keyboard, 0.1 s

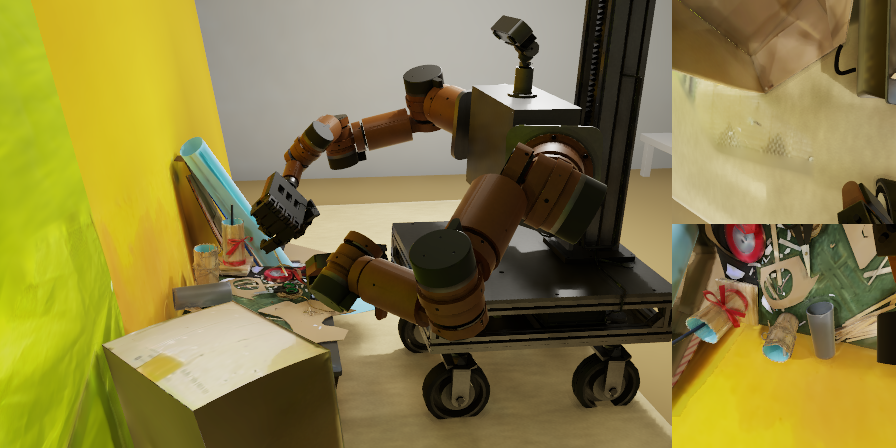R -190 720 1793, -56 82 12, 50 21 84, 0, tips -99 -88 133, -87 -97 130, -43 -75 97, -38 -90 41, -19 -109 35. L 55 752 1470, 32 90 -31, -73 44 52, 151, tips -96 47 167, -183 207 114, -158 228 109, -37 91 42, -19 109 34. Camera 911, 0 34 94, 100 0 0

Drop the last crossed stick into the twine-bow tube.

R> a4 r1 w3 j1 L> x1
